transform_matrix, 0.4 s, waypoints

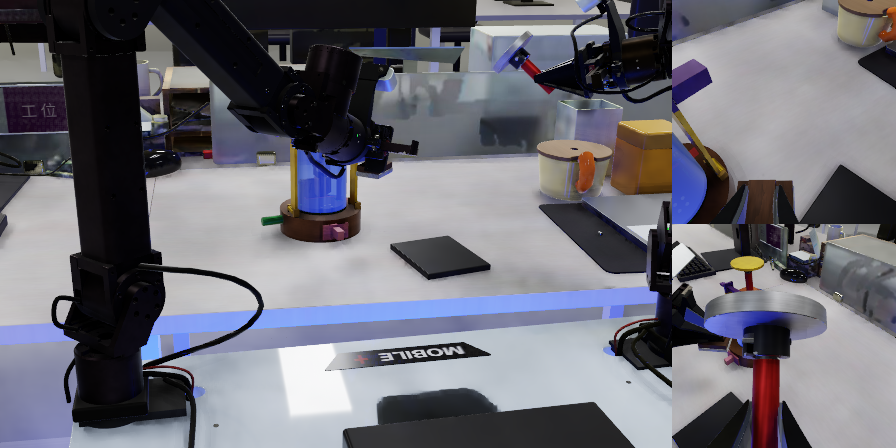R 276 -249 242, 59 76 -25, 79 -61 2, 14. L 320 -36 137, 69 -58 -42, -64 -77 0, 13. Camera -726 238 437, 92 -19 -35, -20 -98 1
right matrix: 0.136 0.793 0.594 0.276 0.211 -0.609 0.764 -0.249 0.968 0.021 -0.250 0.242; gripper: 0.014
left matrix: 0.323 -0.642 0.695 0.320 -0.271 -0.766 -0.583 -0.036 0.907 0.000 -0.422 0.137; gripper: 0.013

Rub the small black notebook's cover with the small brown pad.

right matrix: 0.138 0.792 0.594 0.276 0.210 -0.610 0.764 -0.249 0.968 0.020 -0.250 0.242; gripper: 0.000
left matrix: 0.259 -0.752 0.606 0.278 -0.290 -0.659 -0.694 -0.110 0.921 0.004 -0.389 0.069; gripper: 0.000
